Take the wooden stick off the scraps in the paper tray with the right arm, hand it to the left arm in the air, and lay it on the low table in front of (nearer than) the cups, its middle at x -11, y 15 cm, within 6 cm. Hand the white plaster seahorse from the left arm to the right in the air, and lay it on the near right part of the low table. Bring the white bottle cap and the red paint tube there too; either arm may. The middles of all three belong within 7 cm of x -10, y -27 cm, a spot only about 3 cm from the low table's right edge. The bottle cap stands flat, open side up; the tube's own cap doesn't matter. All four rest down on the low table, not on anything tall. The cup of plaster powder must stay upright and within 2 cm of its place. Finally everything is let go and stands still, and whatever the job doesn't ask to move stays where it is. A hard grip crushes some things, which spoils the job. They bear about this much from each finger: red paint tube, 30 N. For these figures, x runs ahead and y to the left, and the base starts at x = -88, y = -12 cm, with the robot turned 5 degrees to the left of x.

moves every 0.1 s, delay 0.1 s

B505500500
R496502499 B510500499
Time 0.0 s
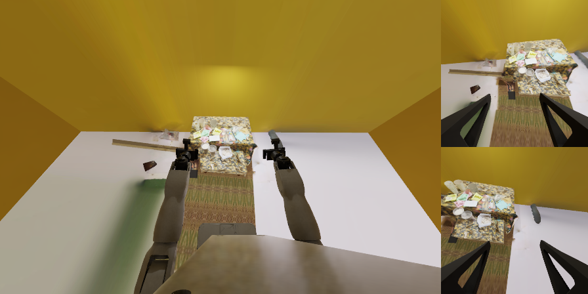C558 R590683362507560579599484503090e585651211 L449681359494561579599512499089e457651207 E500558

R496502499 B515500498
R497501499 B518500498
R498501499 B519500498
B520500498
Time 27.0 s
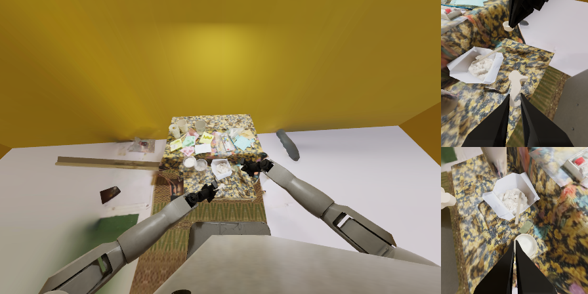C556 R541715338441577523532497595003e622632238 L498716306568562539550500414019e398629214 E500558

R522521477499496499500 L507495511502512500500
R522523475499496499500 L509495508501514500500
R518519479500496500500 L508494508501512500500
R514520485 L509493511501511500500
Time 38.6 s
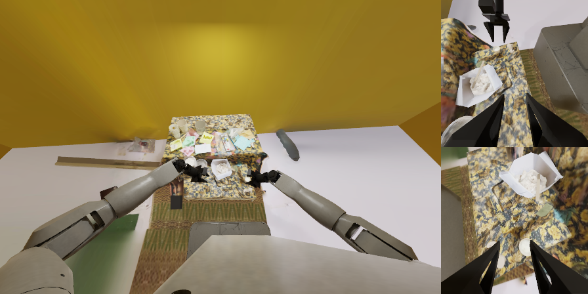C556 R547723327439577520533502595053e626631232 L481697316572568485480500402039e388615242 E500558

R476490529500508495500
R483493520500505497500
R487494516500505498500
R489496515499505497500
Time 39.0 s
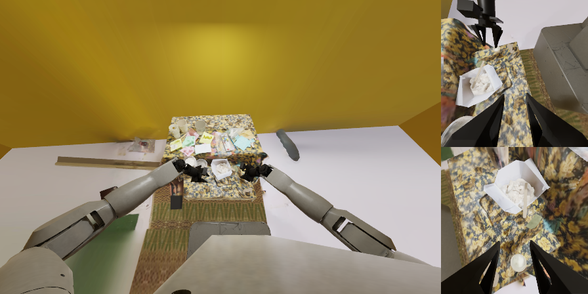C556 R538720335444579524540501592053e620634236 L481697316572568485480500402039e388615242 E500558

R491496515500505497500
R492497513500504497500
R492497511500503498500
R493498509
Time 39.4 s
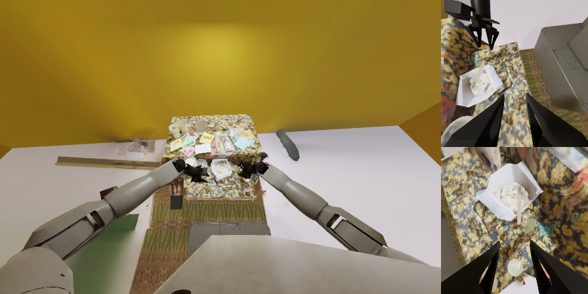C556 R536719339449582525544500590053e616635239 L481697317572568485480500402039e388615242 E500558

R496498508500503499500
R497499508500503498500
R496499506500503498500
R496498507
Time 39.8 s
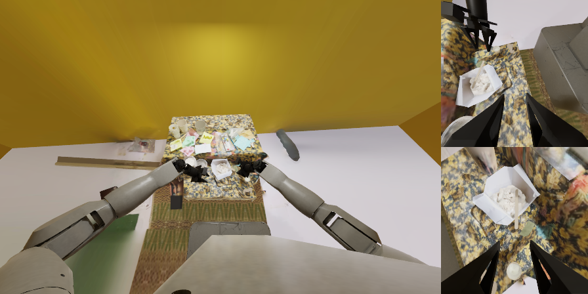C556 R534719342451583527547499588053e614636240 L481697317572568485480500402039e388615242 E500558

R497498504
R500500502
R502501501
R502501501
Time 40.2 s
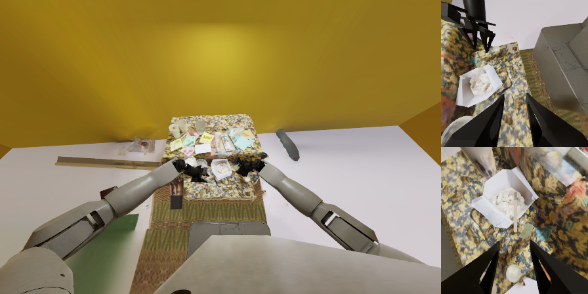C556 R533718343451583527547499588053e611637242 L481697317572568485480500402039e388615242 E500558

hold
R496511505499501497495
R491519508498502496495
R486519510498502496490
R485514507499501498490
R490507505500500499490
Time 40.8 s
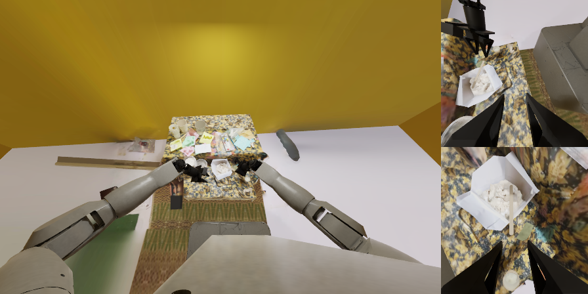C556 R532725345456586526550499587042e607638244 L481697317572568485480500402039e388615242 E500558

R495506504500500500490
R496508503500500500490
R499510502500500499495
R496508502
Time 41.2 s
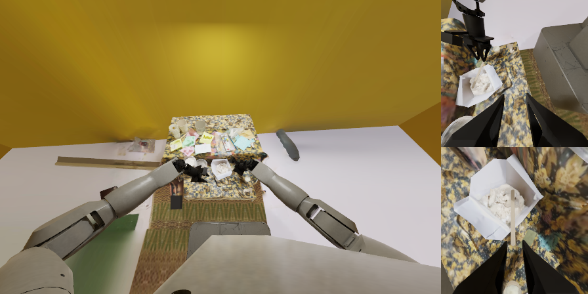C556 R529729347457586526550499587026e602639247 L481697317572568485480500402039e388615242 E500558

R495506503
R493505503
R495505503
R498504502
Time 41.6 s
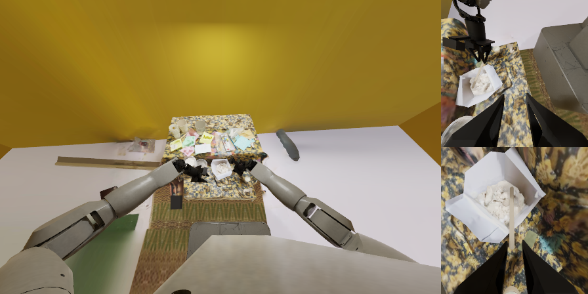C556 R528731347457586526549499587026e600639248 L481697317572568485480500402039e388615242 E500558

R499502501
hold
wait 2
R496500501
R494500501
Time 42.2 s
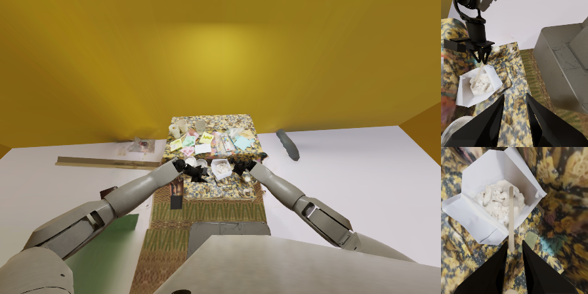C556 R527732348457586526549498587026e599639248 L481697317572568485480500402039e388615242 E500558

R491500501
R491500501
R495500501
R498500500
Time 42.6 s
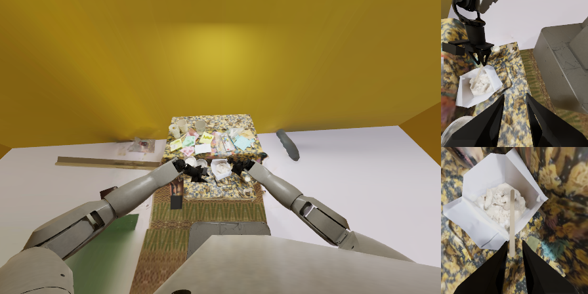C556 R524732348456586526549498587026e597639249 L481697316572568485480500402039e388615242 E500558

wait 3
R502501497
R504501494
R504500494
R502501495
R502501497
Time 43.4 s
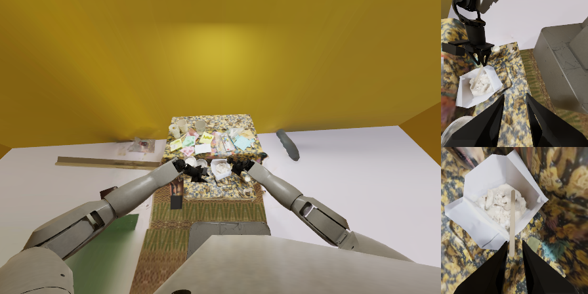C556 R524732348456586527549498587026e597640249 L481697317572568485480500402039e388615242 E500558

R501500498
hold
R501500498
hold
hold
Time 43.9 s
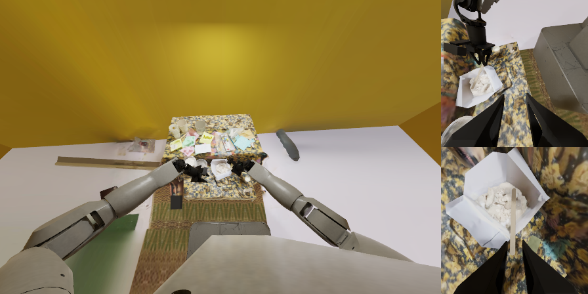C556 R525732347457586526549498587026e598640248 L481697317572568485480500402039e388615242 E500558

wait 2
R500500500500500500495
R500500500500500500495
R500500500500500500492
R500499501500500500492
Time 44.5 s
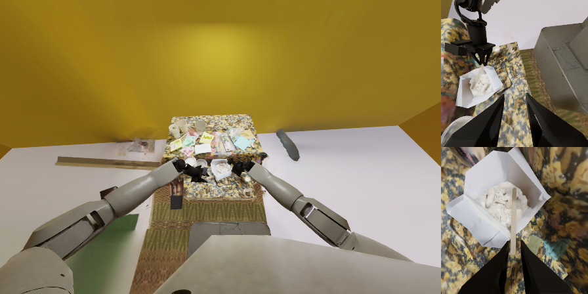C556 R525732347457586526549498587020e598640248 L481697317572568485480500402039e388615242 E500558

R500499501500500500492
R500499501500500500494
R500499500500500500495
R500499501500500500495
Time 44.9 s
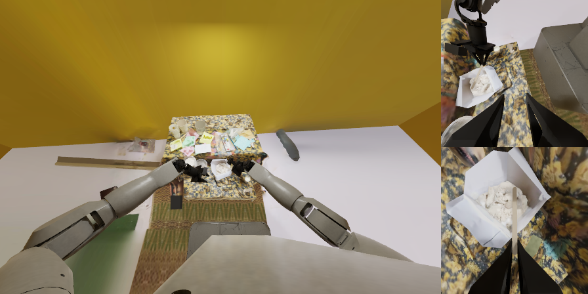C556 R525732347457586526549498587009e598640248 L481697317572568485480500402039e388615242 E500558

R500500501500500500495
R500499500500500500495
R499484499500499501506
R500470499500498502500
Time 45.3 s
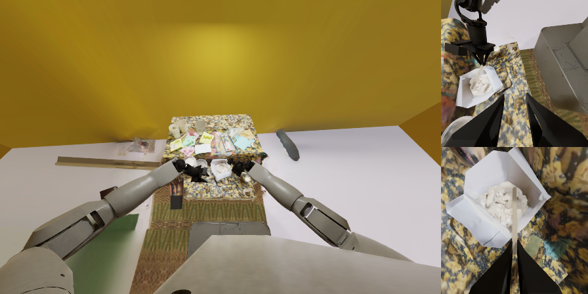C556 R525731347457586526549498587008e599639248 L481697317572568485480500402039e388615242 E500558

R500464500501497502500
R500468492502496503500
R497471481502494504500
R495476476501494504500
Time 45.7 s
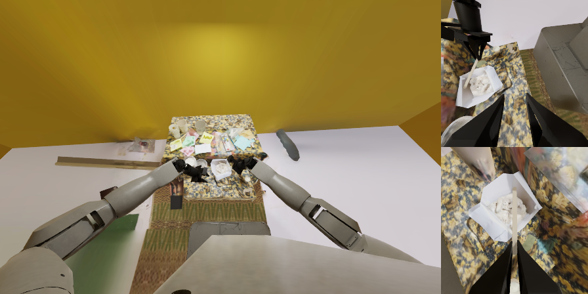C556 R524718346453584526545498589008e605638246 L481697317572568485480500402039e388615242 E500558

R494485470500494504500
R491488465501493505500
R490490464501493505500
R491492462500493505500
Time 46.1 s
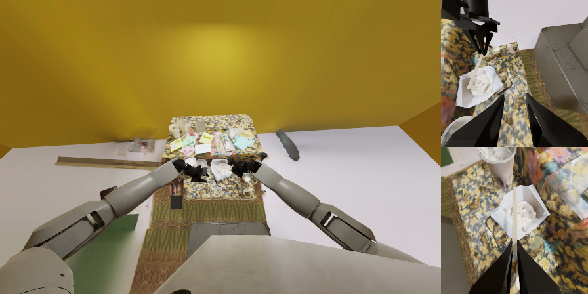C556 R520711333445580523536498593008e613637239 L481697317572568485480500402039e388615242 E500558

R490490464501493505500
R490489466501494505500
R491490465501493505500
R490491463501493505500
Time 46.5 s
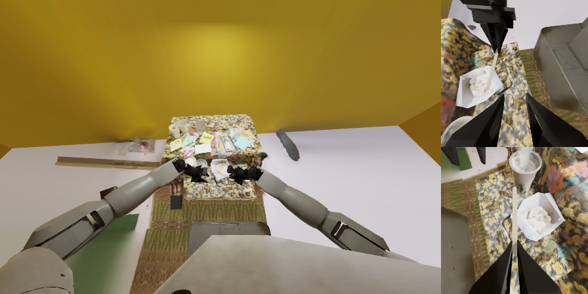C556 R516707323439577520529498596008e618636233 L481697317572568485480500402039e388615242 E500558

R494494473501495503500
R496496482500497502500
R496496487501497502500
R498496493 L509506499500501501500
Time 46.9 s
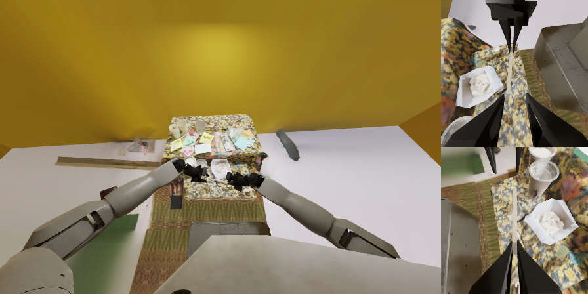C556 R513705312434574516523499597008e621635229 L481697317572568485480500402039e388615242 E500558

R500499497 L516511498
R500501499 L521513497
L520510497
L514508498
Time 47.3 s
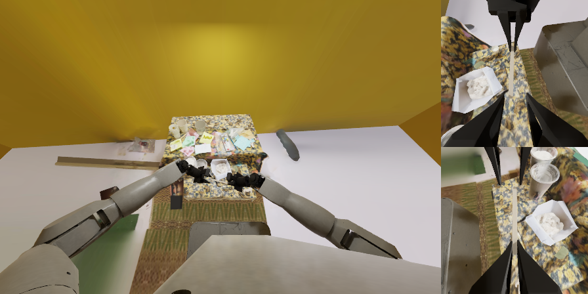C556 R513704312434573516522498597008e622635229 L486700316571568484478500402039e391617243 E500558

L509508499
L506508498
L507507498
L508506498
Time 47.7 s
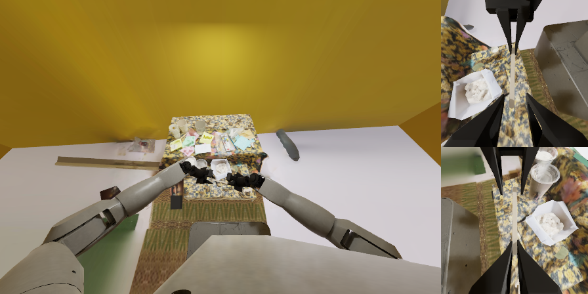C556 R513704312434573516522498598008e622635229 L489703316571568484478500402039e393619244 E500558

L508506498
L508506498
L505505498
L503503498
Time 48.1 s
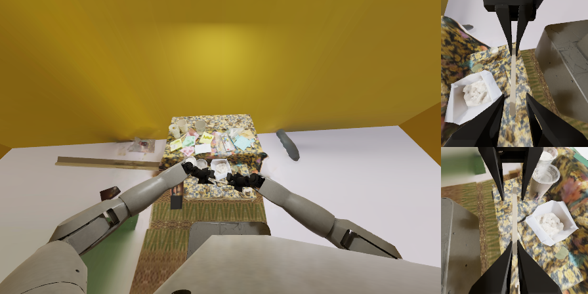C556 R513704312433573516522498598008e622635229 L491705316571568484478500402039e395621244 E500558

L501502498
L500502498
L501501498
hold
hold
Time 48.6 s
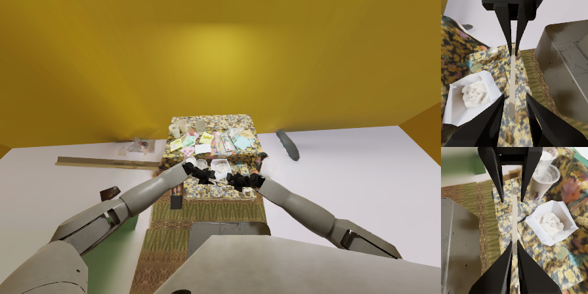C556 R513704312433573516522498598008e622635229 L492705315571568484478500402039e395621244 E500558

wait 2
L501500500500500500495
L500500500500500500495
L501500500500501500492
L500499500500501500492
